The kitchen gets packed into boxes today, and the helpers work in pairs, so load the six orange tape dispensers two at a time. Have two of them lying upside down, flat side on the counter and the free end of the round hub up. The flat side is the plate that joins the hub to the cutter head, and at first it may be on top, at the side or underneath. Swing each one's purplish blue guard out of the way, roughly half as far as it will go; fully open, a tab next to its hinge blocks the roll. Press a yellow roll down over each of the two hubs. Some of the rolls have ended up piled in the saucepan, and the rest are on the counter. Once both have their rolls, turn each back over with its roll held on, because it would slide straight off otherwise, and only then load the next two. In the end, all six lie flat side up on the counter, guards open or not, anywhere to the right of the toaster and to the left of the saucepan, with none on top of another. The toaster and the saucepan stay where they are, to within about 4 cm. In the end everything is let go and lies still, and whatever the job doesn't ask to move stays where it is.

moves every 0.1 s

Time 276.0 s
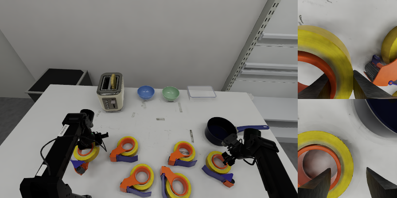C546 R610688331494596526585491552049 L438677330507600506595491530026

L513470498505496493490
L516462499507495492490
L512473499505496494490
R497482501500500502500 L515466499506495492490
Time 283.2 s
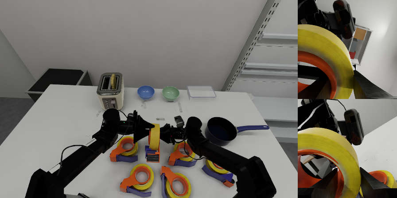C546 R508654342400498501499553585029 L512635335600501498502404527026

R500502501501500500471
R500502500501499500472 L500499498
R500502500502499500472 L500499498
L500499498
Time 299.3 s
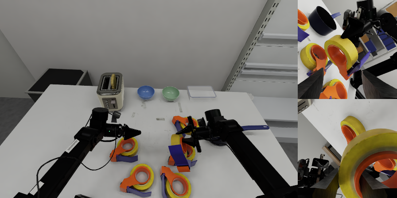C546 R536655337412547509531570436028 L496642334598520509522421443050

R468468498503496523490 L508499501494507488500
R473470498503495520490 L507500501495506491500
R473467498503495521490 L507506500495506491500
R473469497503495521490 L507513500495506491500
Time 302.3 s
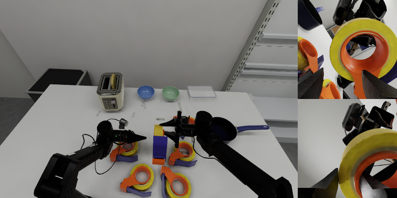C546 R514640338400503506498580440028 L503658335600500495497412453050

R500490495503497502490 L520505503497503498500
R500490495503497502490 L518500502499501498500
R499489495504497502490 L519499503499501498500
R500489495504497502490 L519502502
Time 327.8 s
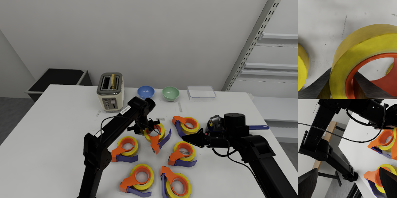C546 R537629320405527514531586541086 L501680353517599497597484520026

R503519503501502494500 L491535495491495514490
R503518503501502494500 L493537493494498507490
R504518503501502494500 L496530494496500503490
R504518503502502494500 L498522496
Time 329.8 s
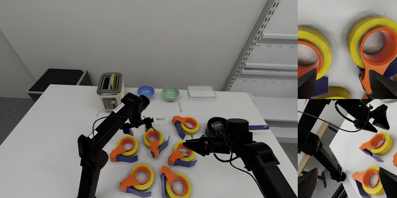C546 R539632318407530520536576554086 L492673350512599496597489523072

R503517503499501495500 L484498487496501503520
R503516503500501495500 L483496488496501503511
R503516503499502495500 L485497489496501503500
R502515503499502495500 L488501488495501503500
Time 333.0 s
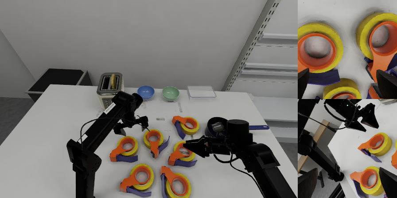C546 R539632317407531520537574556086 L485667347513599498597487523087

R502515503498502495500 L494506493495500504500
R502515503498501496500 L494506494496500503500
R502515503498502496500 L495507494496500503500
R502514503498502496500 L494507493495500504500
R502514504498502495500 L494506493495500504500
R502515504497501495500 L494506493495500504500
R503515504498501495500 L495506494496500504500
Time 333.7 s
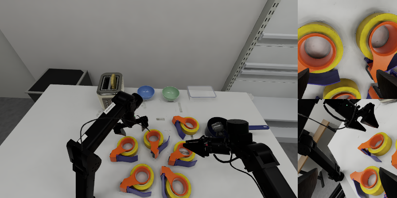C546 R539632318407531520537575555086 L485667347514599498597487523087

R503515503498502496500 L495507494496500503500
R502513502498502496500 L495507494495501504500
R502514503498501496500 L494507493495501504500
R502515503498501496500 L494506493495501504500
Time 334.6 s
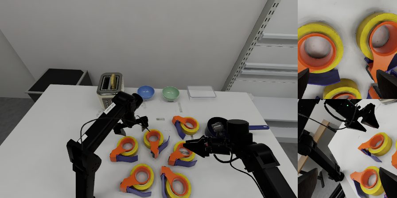C546 R539632317407531520537575555086 L485667347513599498597487523087

R502515503498502495500 L494506493495500504500
R503514503498502496500 L494506493495500504500
R503514503498502496500 L495506494495500504500
R502515504498502496500 L495506494496500503500
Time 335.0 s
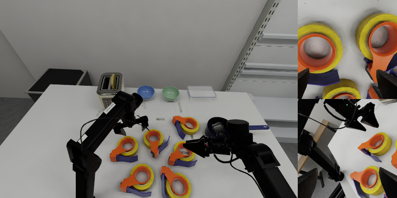C546 R539632317407531520537575555086 L485667347514599498597487523087

R502515504498501496500 L495507493495500503500
R502515504498501495500 L494507493495500504500
R502514503498501495500 L494507493495500504500
R502514502498502496500 L494507493495500504500
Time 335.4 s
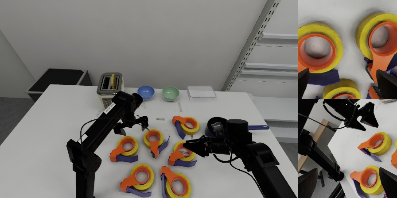C546 R539633318407531520537575555086 L485667347514599498597487523087

R502514503499502496500 L494507493495500504500
R502514503498502496500 L494507493495500504500
R502515504498502495500 L494507493495500504500
R502515503498502495500 L494507493495500504500
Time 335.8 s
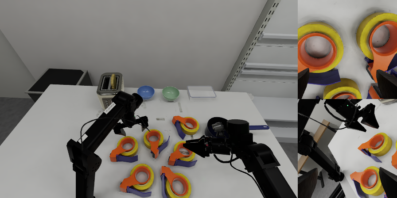C546 R539632317407531520537575556086 L485667346513599497597488523087

R502515503498502495500 L495506495496500503500
R502515503498502495500 L497504497
R503515504498502495500 L499502498
R503515504498502495500 L499502499
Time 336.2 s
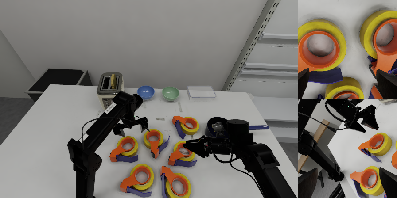C546 R539632317407531520537575556086 L484668346511599495597490523087

R502515503498501496500 L499502499
R502515504498502496500 L499502499
R503514504498502496500 L499501499
R503514503498502496500 L499501499
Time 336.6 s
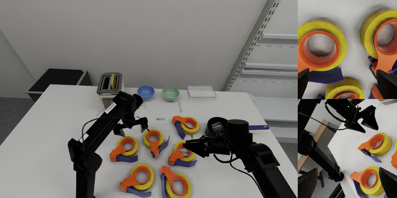C546 R539632317407531520537575556086 L484668346511599494597490523087

R502515503498501495500
R502515503498501495500
R502515503498501496500
R502514502498502496500
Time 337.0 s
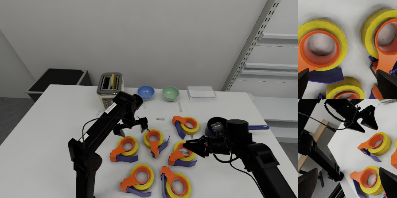C546 R539633318407531520537575555086 L484669345511599494597491523087

R502513503498502496500
R502514503498502496500
R502515503498501495500
R502515504498501495500
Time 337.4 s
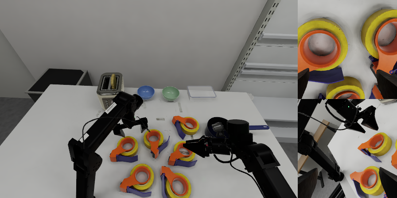C546 R539633318407531520537575555086 L484669345511599494597491523087

R502515503498501496500
R502514503498502496500
R502513503498502496500
R502514503498502496500
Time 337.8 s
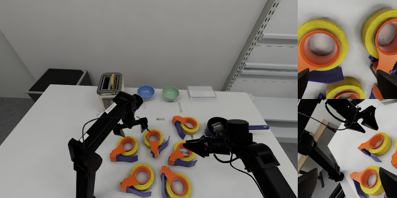C546 R539632318407531520537575555086 L484669345511599494597491523087

R502515503498501496500
R502515503498501495500
R502515503498501495500
R502515503498502496500
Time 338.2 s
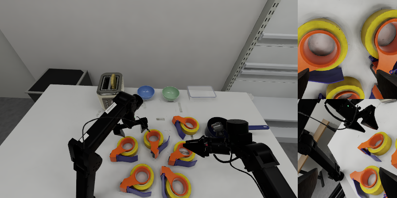C546 R539633318407531520537575555086 L484669345511599494597491523087

R502514503498502496500
R502514503498502496500
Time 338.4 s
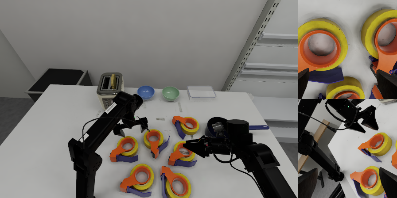C546 R539632317407531520537575555086 L484669345511599494597491523087

done
